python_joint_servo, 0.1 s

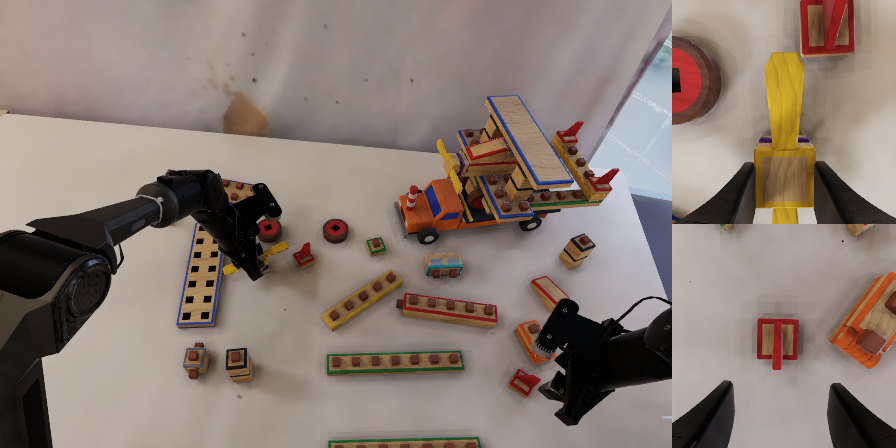R joints -15 90 -45 20 48 -90, 264 -324 83, 15 21 -97, 85 -53 1, 48. L joints -11 121 -84 -16 47 53, 431 175 43, 15 -20 -97, -81 -59 -1, 31. Camera 2 -36 733, 60 8 -79, 13 -99 0
right.servo_j([-0.266, 1.574, -0.782, 0.358, 0.836, -1.567])
right.gripper.move(0.048)
left.servo_j([-0.188, 2.110, -1.460, -0.275, 0.812, 0.922])
left.gripper.move(0.031)

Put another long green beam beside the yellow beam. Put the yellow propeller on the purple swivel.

right.servo_j([-0.256, 1.573, -0.789, 0.378, 0.854, -1.564])
right.gripper.move(0.050)
left.gripper.move(0.000)
